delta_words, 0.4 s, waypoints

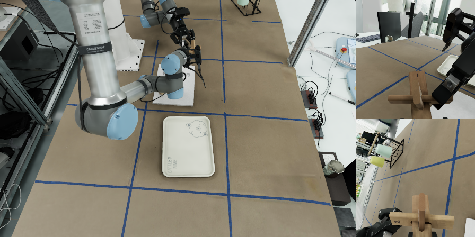R 53 853 1025, 28 47 84, 14 84 -52, 28. L 54 867 1076, 40 38 -83, -86 -15 -48, 53. Camera 998, 0 82 57, 100 0 0

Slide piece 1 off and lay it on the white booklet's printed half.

R right 0 tipaway 0 close 28 L right 6 down 7 near 13 tipaway 1 cw 1 tipright 1 close 40
